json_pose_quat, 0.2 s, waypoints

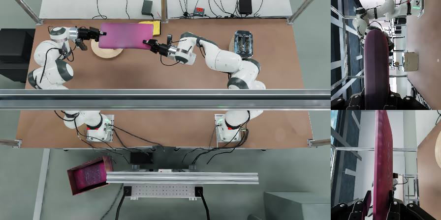R 464 126 1174, 36 93 1, 1 1 -100, 32. L 530 397 1168, -6 -100 -1, 1 1 -100, 32. Camera -307 -9 2358, 25 0 -97, 0 -100 0
{"right": {"position": [0.464, 0.126, 1.174], "rotation": [0.699, -0.691, 0.125, -0.132], "gripper": 0.032}, "left": {"position": [0.530, 0.397, 1.168], "rotation": [0.018, -0.024, -0.709, 0.704], "gripper": 0.032}}

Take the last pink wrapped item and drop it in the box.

{"right": {"position": [0.462, 0.122, 1.170], "rotation": [0.696, -0.695, 0.128, -0.128], "gripper": 0.074}, "left": {"position": [0.530, 0.399, 1.168], "rotation": [0.017, -0.025, -0.709, 0.705], "gripper": 0.000}}
